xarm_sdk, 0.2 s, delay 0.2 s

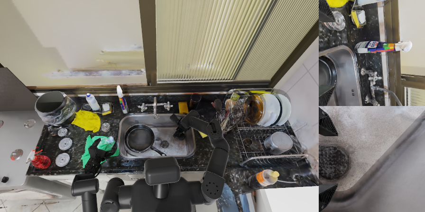R 530 -179 24, 14 11 -98, 67 -74 1, 88. L 370 331 316, 91 -27 -30, -28 -96 1, 108. Camera -93 9 1408, 55 -2 -84, -4 -100 0
right.set_servo_cartesian([530.1, -178.9, 24.3, 179.2, -10.4, 42.6])
right.set_gripper_position(690)
left.set_servo_cartesian([369.8, 330.6, 315.5, 178.5, -72.3, -14.9])
left.set_gripper_position(850)

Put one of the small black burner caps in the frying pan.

right.set_servo_cartesian([530.2, -179.5, 13.4, 179.9, -10.4, 41.9])
